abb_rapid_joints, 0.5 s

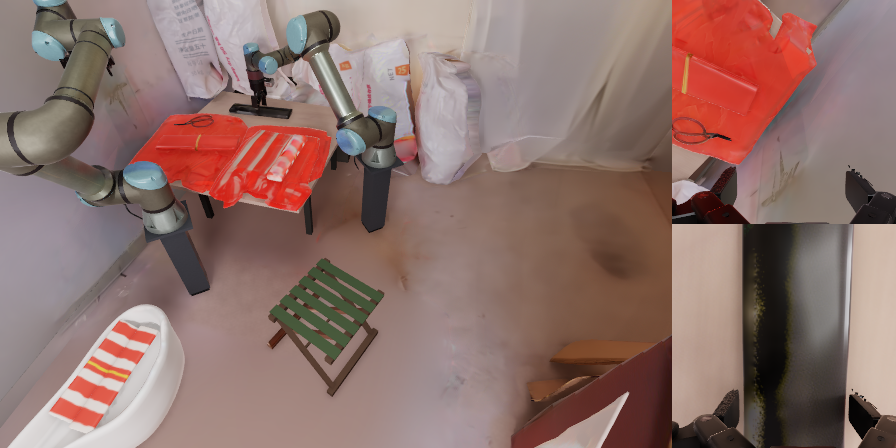R joints 107 -48 80 -123 -90 -35, 641 -107 436, 0 0 -100, -80 60 0, 87. L joints 72 -126 113 -103 -82 -15, 374 509 835, 46 0 -89, -1 100 0, 88. Camera -1121 272 1372, 63 -29 -72, -42 -91 -1
T_ROB_R: MoveAbsJ [107.5,-48.3,80.1,-122.6,-90.2,-34.9], vmax, fine, tool0;
T_ROB_R: g_MoveTo 86.9;
T_ROB_L: MoveAbsJ [72.3,-125.9,112.8,-103.3,-82.4,-15.5], vmax, fine, tool0;
T_ROB_L: g_MoveTo 87.6;

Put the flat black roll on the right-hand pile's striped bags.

T_ROB_R: MoveAbsJ [107.5,-47.9,80.5,-123.3,-90.3,-34.9], vmax, fine, tool0;
T_ROB_R: g_MoveTo 87.2;
